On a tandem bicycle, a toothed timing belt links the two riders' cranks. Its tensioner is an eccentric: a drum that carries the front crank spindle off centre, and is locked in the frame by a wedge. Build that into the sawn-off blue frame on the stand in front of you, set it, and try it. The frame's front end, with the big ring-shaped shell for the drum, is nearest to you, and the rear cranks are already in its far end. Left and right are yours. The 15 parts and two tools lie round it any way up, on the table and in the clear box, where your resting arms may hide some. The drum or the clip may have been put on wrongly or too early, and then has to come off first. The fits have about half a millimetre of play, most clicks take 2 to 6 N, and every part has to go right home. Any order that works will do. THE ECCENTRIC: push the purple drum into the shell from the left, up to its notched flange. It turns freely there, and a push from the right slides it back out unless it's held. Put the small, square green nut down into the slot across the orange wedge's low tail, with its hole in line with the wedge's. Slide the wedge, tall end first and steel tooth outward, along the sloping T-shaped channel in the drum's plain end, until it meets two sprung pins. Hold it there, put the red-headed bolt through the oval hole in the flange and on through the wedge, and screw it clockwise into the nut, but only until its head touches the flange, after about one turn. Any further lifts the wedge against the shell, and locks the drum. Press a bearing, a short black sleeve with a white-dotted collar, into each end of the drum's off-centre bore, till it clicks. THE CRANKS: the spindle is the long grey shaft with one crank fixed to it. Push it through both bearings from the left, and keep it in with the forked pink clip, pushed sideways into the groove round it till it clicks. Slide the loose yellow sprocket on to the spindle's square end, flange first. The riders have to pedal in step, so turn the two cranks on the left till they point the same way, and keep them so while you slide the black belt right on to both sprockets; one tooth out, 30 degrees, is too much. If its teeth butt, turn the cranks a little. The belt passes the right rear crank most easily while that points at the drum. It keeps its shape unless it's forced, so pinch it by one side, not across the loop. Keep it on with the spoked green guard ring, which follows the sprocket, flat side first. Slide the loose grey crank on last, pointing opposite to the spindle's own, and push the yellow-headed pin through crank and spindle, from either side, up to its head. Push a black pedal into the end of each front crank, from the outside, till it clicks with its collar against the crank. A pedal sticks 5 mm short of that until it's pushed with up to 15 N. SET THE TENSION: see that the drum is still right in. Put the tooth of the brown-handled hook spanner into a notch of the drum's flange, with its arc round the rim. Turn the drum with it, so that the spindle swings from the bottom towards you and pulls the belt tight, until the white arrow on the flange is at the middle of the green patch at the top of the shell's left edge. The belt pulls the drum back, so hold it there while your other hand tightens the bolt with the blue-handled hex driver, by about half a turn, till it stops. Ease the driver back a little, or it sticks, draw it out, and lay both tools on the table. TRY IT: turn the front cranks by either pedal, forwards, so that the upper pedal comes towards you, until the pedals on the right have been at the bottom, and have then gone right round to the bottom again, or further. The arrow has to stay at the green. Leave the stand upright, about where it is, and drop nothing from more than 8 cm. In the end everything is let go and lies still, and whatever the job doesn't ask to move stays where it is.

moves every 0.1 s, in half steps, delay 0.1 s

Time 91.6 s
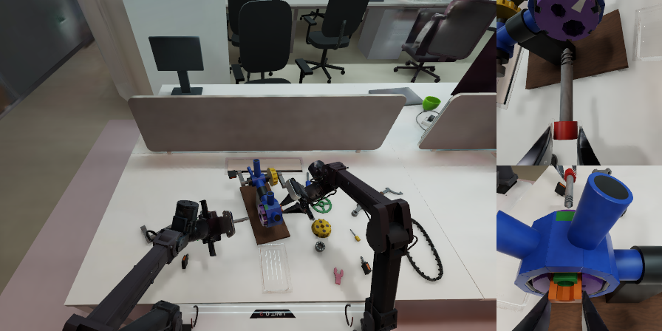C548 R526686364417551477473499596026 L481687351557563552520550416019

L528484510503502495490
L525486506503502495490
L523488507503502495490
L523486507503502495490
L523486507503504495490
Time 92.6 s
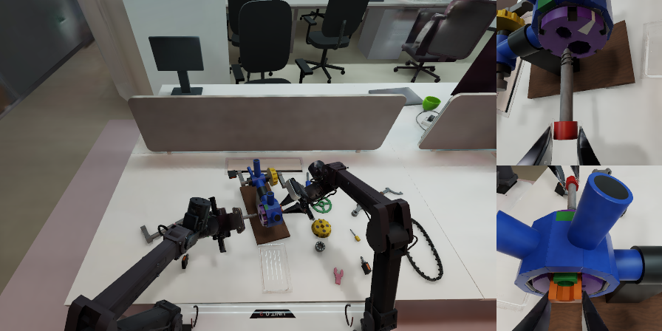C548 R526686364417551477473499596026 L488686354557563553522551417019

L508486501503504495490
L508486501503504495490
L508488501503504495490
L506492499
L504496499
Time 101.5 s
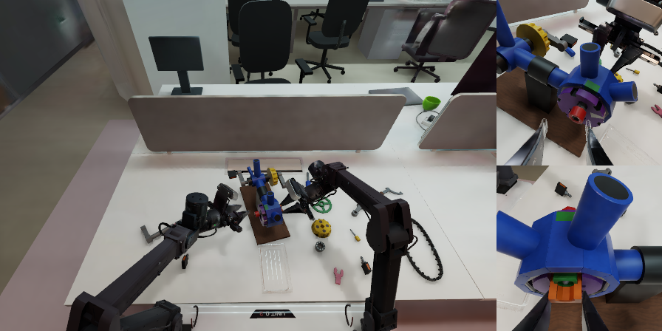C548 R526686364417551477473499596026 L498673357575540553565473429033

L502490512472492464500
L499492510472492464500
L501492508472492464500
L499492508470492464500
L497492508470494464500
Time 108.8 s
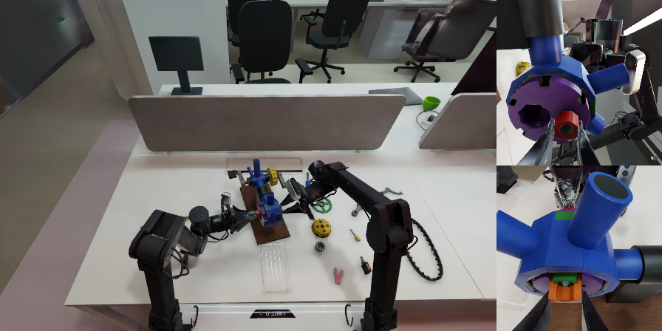C548 R527686364417551478473499596026 L508683359596500526504401486019

L502500502631498535490
L502500502631498535490
L502500502631498535490
L502500502631498535490
L502500502629496536490
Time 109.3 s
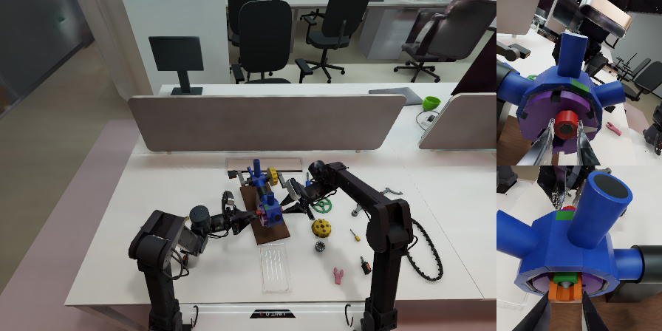C548 R527686364417551478473499596026 L509683358597499526524461411019

L502500502629496536490
L502500502631496535490
L502500502631498535490
L502498502631498535490
L502500502629498536490
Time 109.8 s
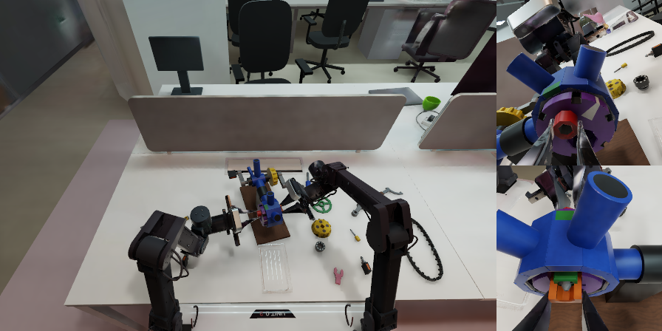C548 R527687364417551478473499596026 L509684358597499526522559422019

L502500502629498536490
L502500502629498536490
L502500502628498534490
L502500502628498534490
L502500502629498536490
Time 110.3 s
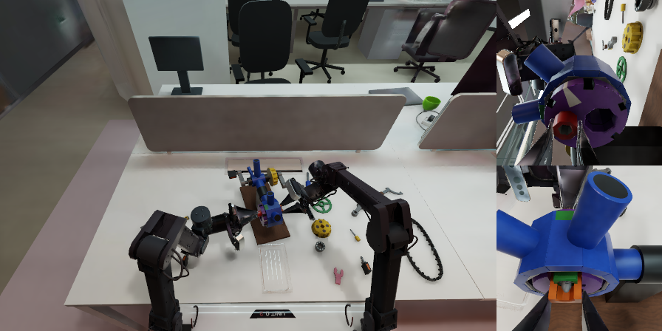C548 R527686364417551478473499596026 L509684359597499526499600508019

L502500502629498536490
L504500501629498536490
L504500501629498536490
L504500501584498524490
L504500501538498511490
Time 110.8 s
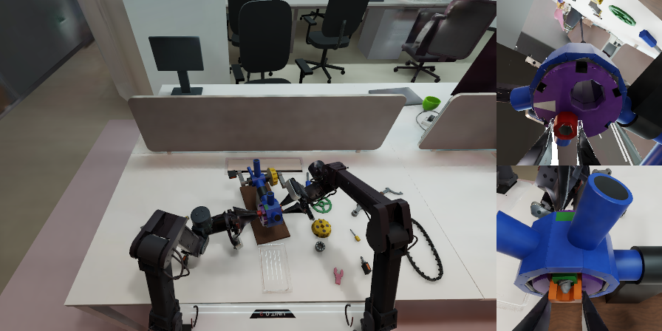C548 R526686364417551477473499596026 L509684359597499525478548585019

L503502504508498503490
L503502504
L504502501
L505500503
L503500504
hold
L502502502
L503502504
L503500504
hold
L503502504
L503502504500498500514
L502500502500498500513
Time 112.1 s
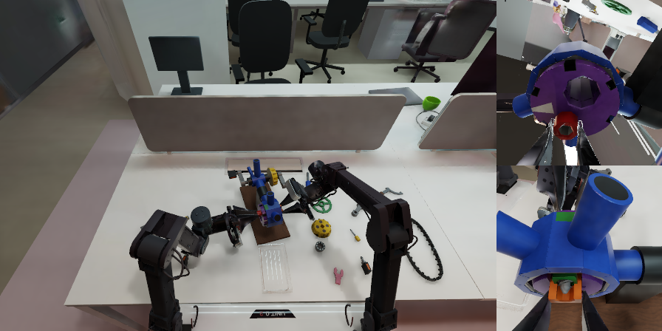C548 R526686364417551477473499596026 L509683359597500525477538589019

L502500502500500500512
hold
hold
hold
hold
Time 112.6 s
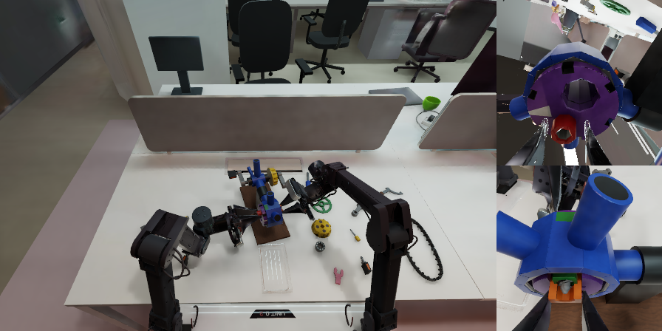C548 R526686364417551477473499596026 L510684360597500526476539589031

L500498498464500491500
L498498500430500480500
L498498500405500474500
L498498498399500472500
L498500498433500482468
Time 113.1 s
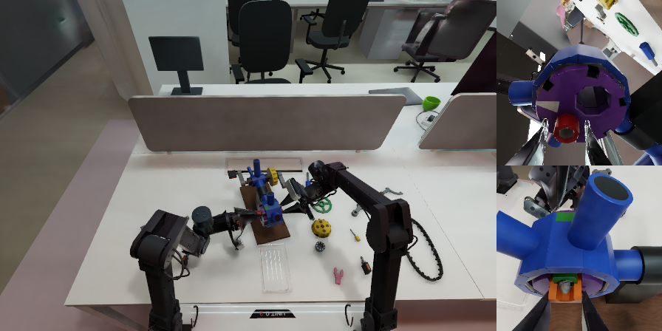C548 R526686364417551477473499596026 L510683359597499525483572567031

L498500498469500492468
L500500498490500497480
L500500498496500499481
L500500498496500499481
hold
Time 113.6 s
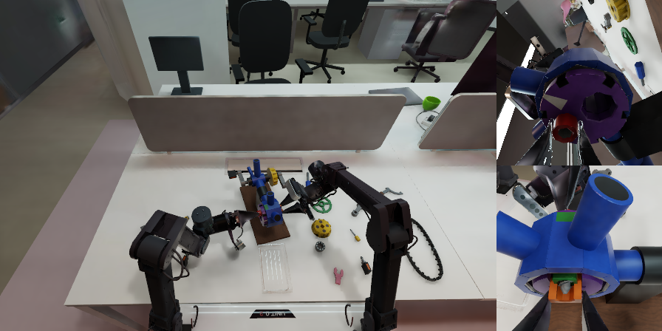C548 R526686364417551477473499596026 L510684359597499526487586550020

hold
hold
hold
L500500498536500511490
L500500498572500520490
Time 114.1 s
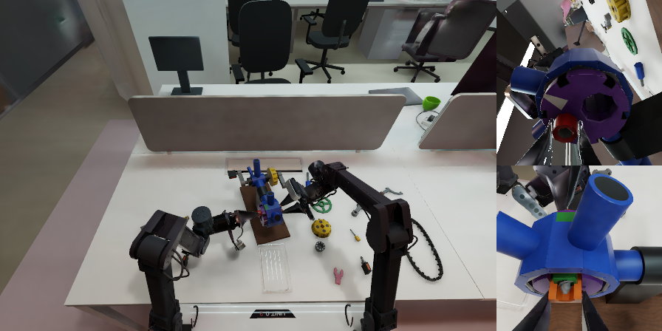C548 R526686364417551477473499596026 L510683359597499526487585551020

L502500500595500526490
L502500500601500528490
L502500500567500518490
L502502500534500509490
L502502500511500504490
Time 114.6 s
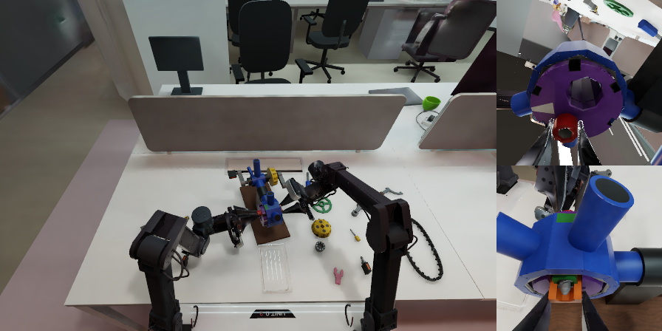C548 R526686364417551477473498596026 L510683359597499526477542588020

L502502500506500501490
hold
hold
hold
hold
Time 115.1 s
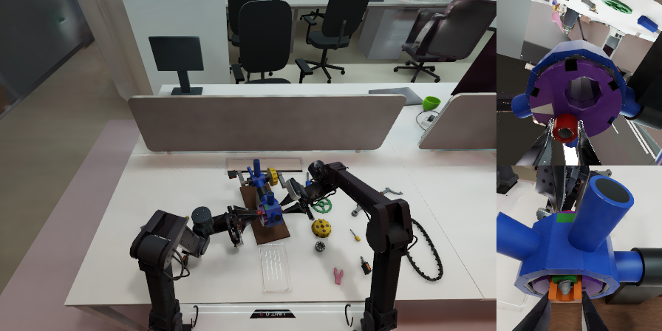C548 R526686364417551477473498596026 L510683359597499526476539589020

R500500500500500498514
R500500500500500498511
R500500500500500498509
R495496505
R495496505
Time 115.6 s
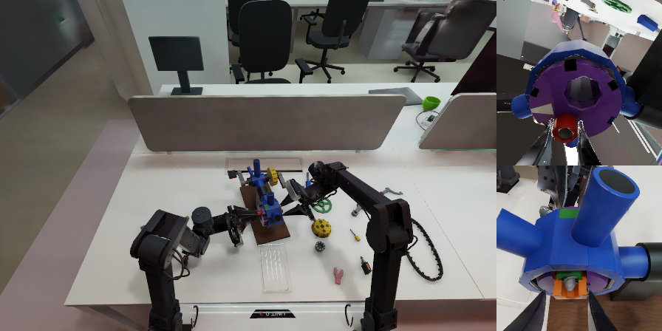C548 R527687363418552476473501596035 L510683359597499526476538589020

R497496505
R511488506
R527480508
R541474506
R548472507
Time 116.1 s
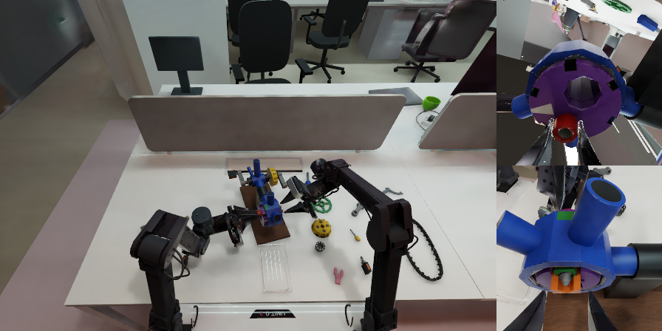C548 R530684365418552478473499596035 L510683359597499526476538589020

R529482502
R509494495
R499500494
R497500496
hold
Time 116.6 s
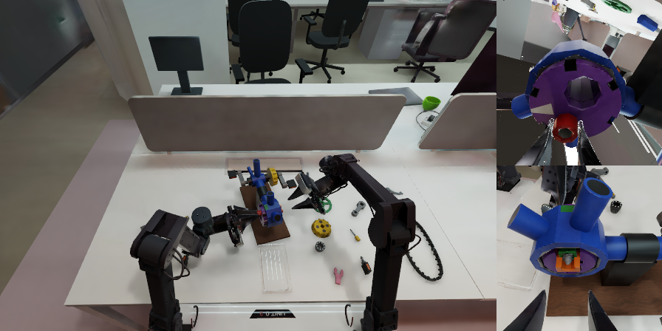C548 R535681366418552478474499596035 L510683359597499526476538589020

hold
L500500500498500500514
L500500500498500500511
L500500500500500502509
L500496500
L500494500
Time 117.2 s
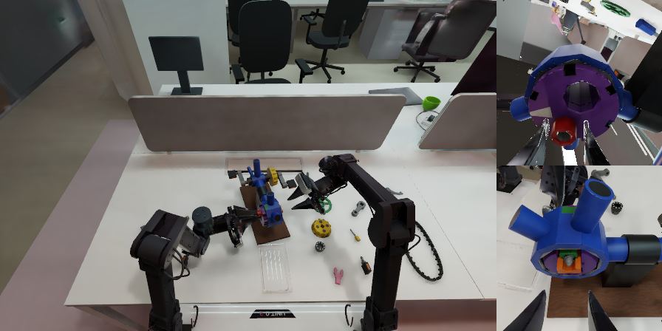C548 R535681366417552477473499596035 L510684359597500526476539589029

L500494500
L483494496
L473496494
L473500492
L478500491
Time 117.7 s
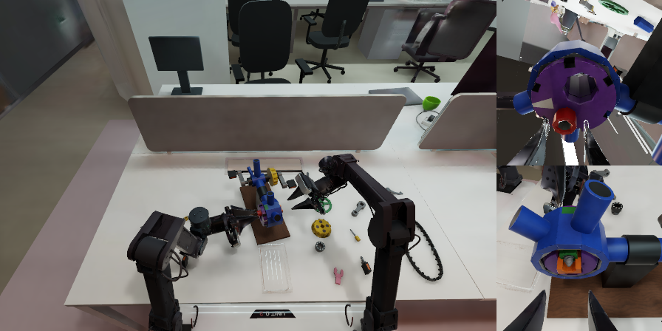C548 R535681366417552477473499596035 L507683359596500527475538589029

L480498491
L480498491
L483500492
L485500492
L485498492
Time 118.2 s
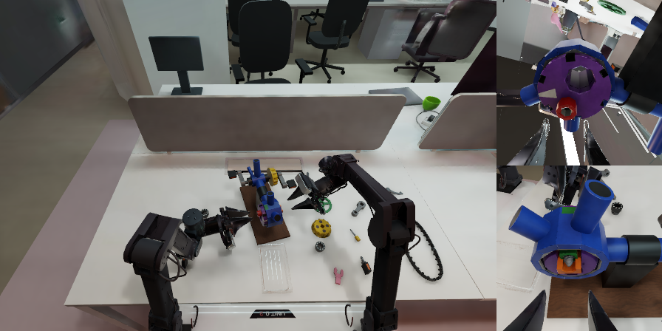C548 R535681366417552477473499596035 L502684358596500527475538589029

L487498494
L493500495
L497500496
hold
hold
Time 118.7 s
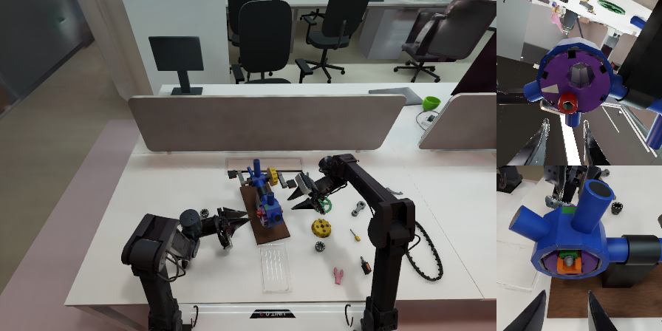C548 R535681366417552477473499596035 L501683357596500526476537590029

hold
L478500499496498499523
L456502500494498499523
L451502523486492498514
L458502543478490499500
L467502562469486498500
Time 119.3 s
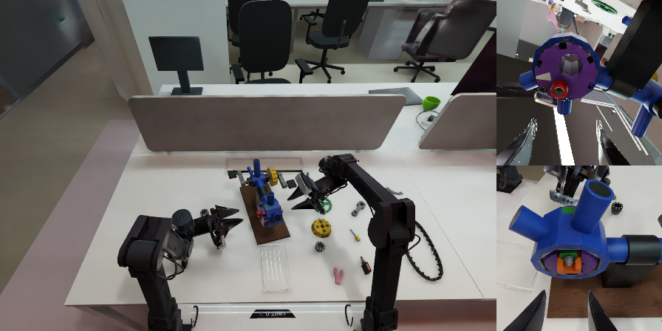C548 R535681366417552477473499596035 L493683360595501530473542587051

L470506569464484499500
L481508549472488500500
L480508554470484500500
L479506564465482499500
L481504551474484500500
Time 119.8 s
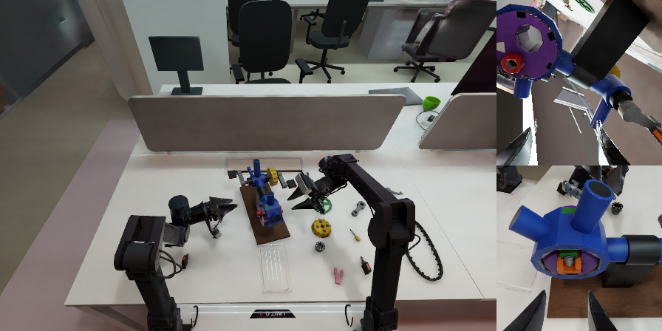C548 R535681366417552477473499596035 L488683373592508539464559572051

L483508549472484500500
L482510555465482499500
L476508568460478502500
L475514564456476502500
L478518556456476502500
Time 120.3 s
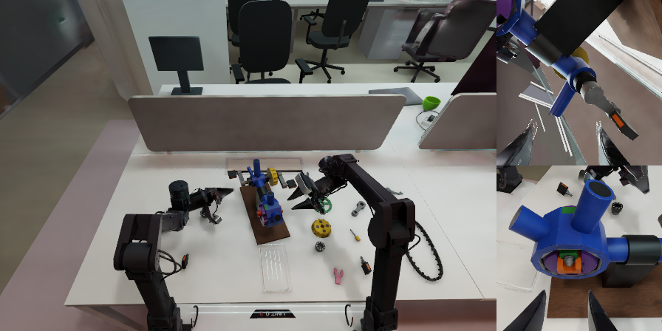C548 R535681366417552477473499596035 L483683387585518549455573551051

L477520550456476502500
L478520544456476504500
L478520540458476504500
L478520531458478506500
L479522523457478508500
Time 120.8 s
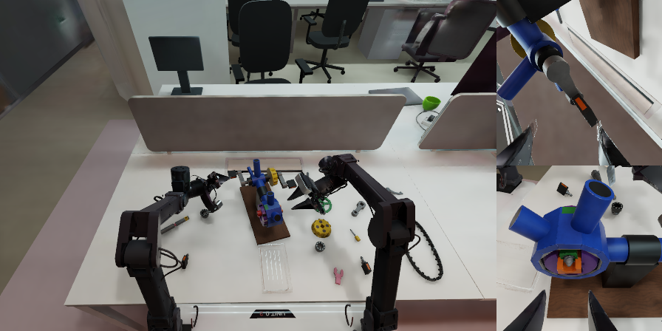C548 R535681366417552477473499596035 L478685399575537556446582518051

L480522515457478508500
L479524509457478510500
L480524501457478510500
L479522497459478512500
L480522489460478514500
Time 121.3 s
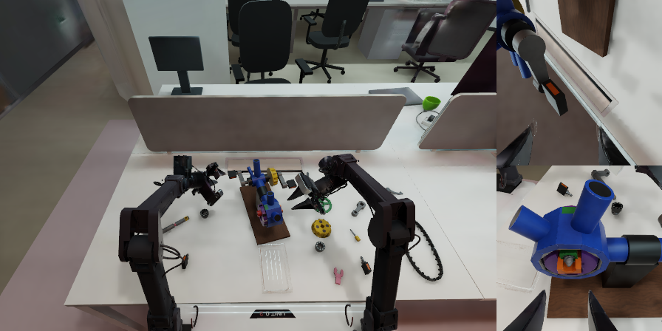C548 R535681366417552477473499596035 L472688403561558554439578484051

L477524483460478516500
L476524475458480516500
L476522471460480518500
L474520463460482520500
L472520460461482522500
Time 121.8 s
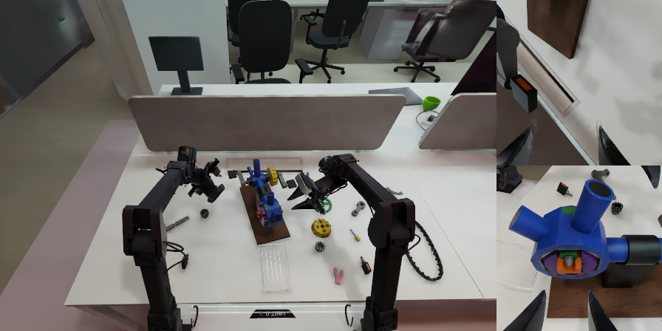C548 R535681366417552477473499596035 L467691400544579543435561455051

L471520454461482522500
L470520450461482524500
L470518446461484526500
L469516442462486528500
L467518440462488530500
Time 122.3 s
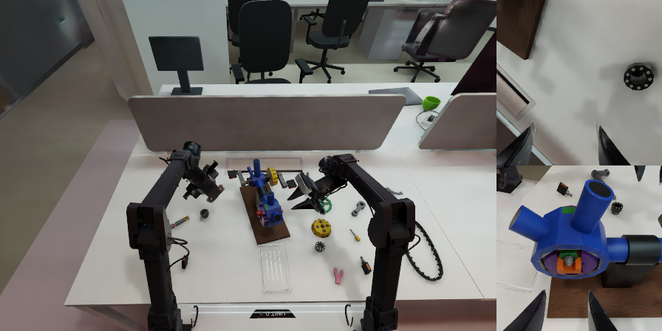C548 R535681366417552477473499596035 L460693391523594525433534434051

L467520438464488530500
L470530446469492525500
L477534457475494520500
L483534468482496515500
L490532475487498510500
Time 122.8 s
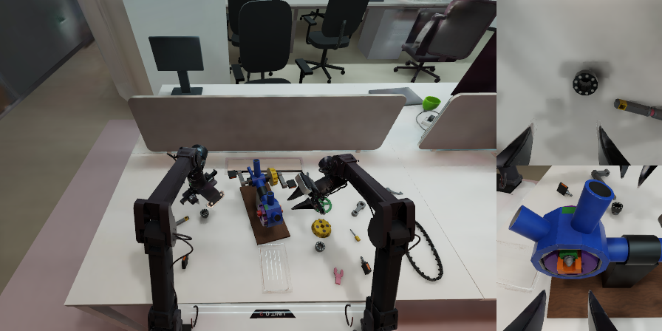C548 R535681366417552477473499596035 L454698381504600506434507425051

L496528484493500505500
L499524492
L499522494
L499520492
L499520492
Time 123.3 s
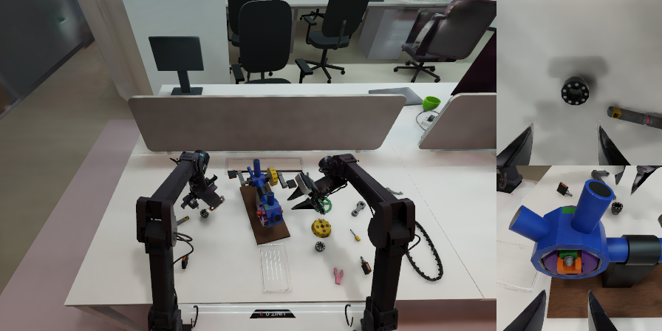C548 R535681366417552477473499596035 L453703380501600503435504424051

L499520492
L499514492
L499510492
L499506492
L499506492494500501500
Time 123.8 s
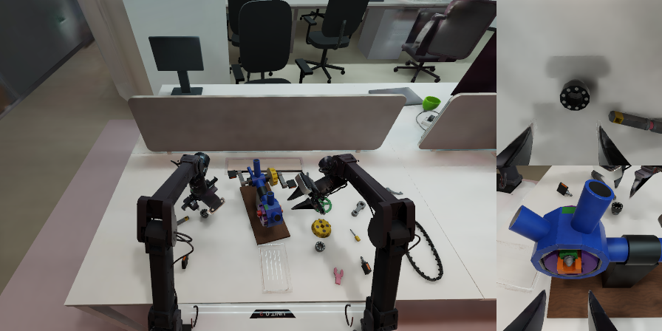C548 R535681366417552477473499596035 L453706380501600504435504424051

L499504490494500501500
L499504490
L499500492
L499500496
hold
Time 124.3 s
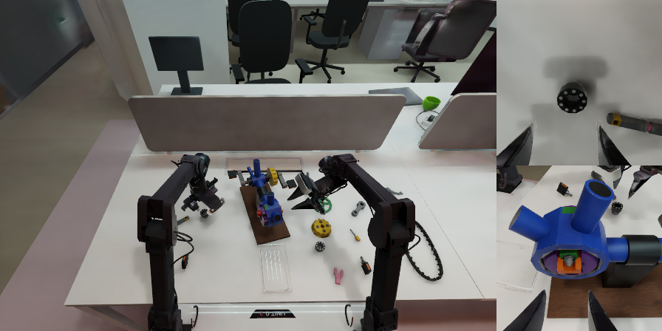C548 R535681366417552477473499596035 L453706379501600502435502424051

hold
hold
L502518500
L502534498
L502540498
L500528502500500500500
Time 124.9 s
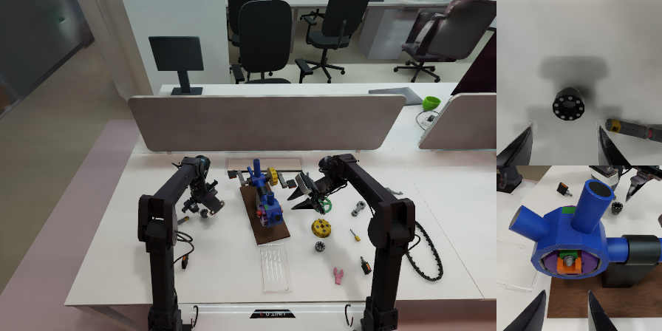C548 R535681366417552477473499596035 L453710378501600501435501424051

L501522504
L500520502
L502520500
L500518500
L500518500
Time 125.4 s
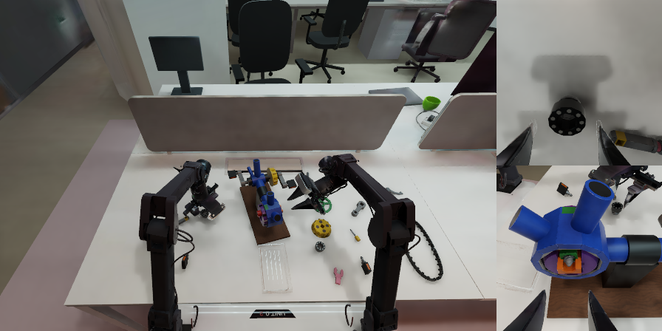C548 R535681366417552477473499596035 L453715378501600500435501424051

L500518500
L502514500
L500510500
L500504502
L500502500500500500460
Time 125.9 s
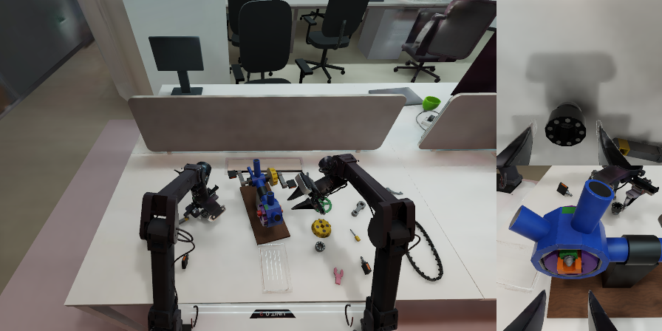C548 R535681366417552477473499596035 L453718378501600501435501424051

L500502500500500500460
L500502502500500500460
L500502500500500500466
L500500500500500500466
L500500500500500500466
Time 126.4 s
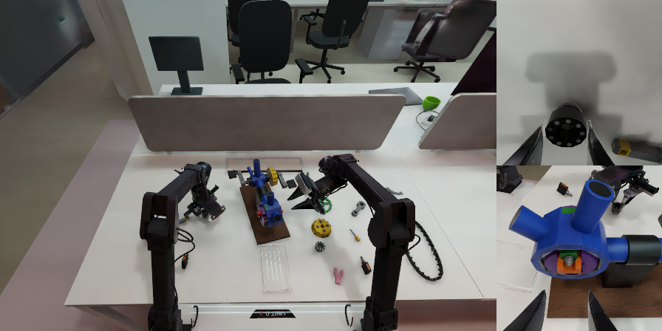C548 R535681366417552477473499596035 L453718378501600501435501424034

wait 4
L500474500
L500448498
L504430489498500498490
L509422480497500496490
L523418464498494486490
L538416454497486476490
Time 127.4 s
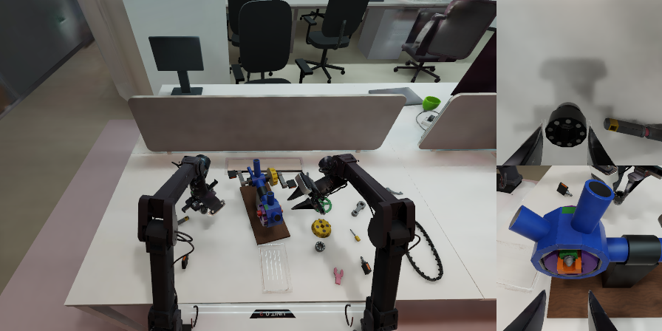C548 R535681366417552477473499596035 L454706377502600500435501424034

L545428459500476470490
L544446469501472467490
L540462482504468469490
L537470491504468469490
L530474500506466469490
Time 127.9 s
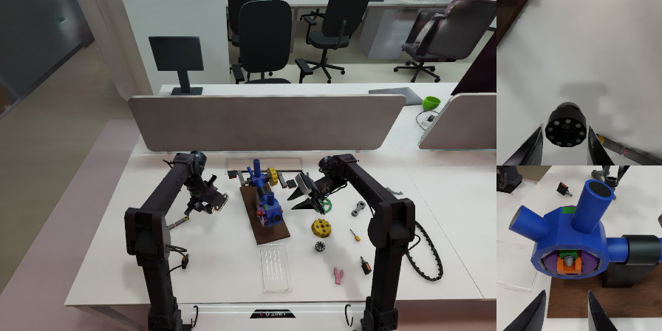C548 R535681366417552477473499596035 L463694369522598502451513414034

L529476504505466467490
L527476508507466467490
L528476510507466467490
L524474511507468467490
L524474511507468465490
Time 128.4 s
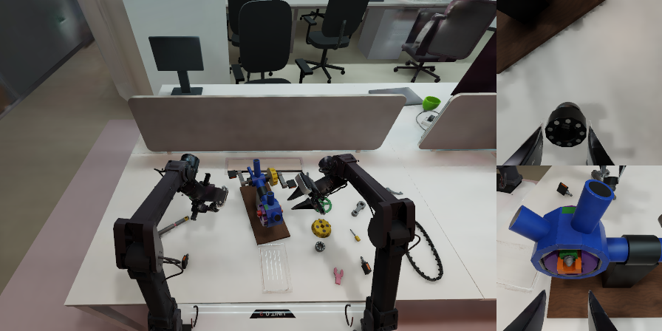C548 R535681366417552477473499596035 L468691369540591513479523405034

L522474509507470463490
L522472509507470463490
L520472509505472463490
L517470508504474461490
L517470504504476459490
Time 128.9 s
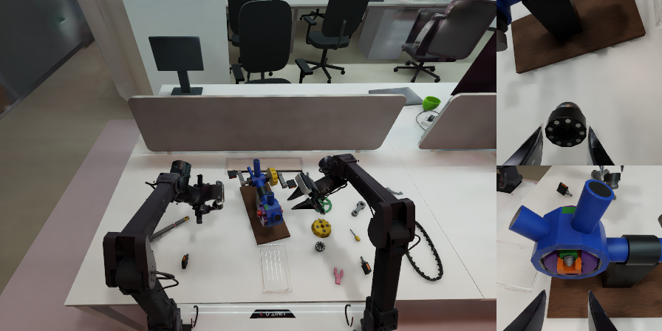C548 R535681366417552477473499596035 L471688370556578527509526404034

L516466502506476459490
L516464498506478457490
L516464496506480457490
L515466490504484457490
L514464486503486455490
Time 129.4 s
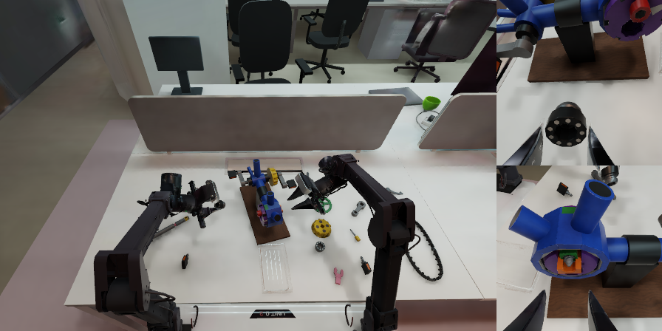C548 R535681366417552477473499596035 L473684368570560539534520408034

L513466480501488453490
L515466476501490453490
L516470469499496454490
L517472465499498454490
L520478461496504456490
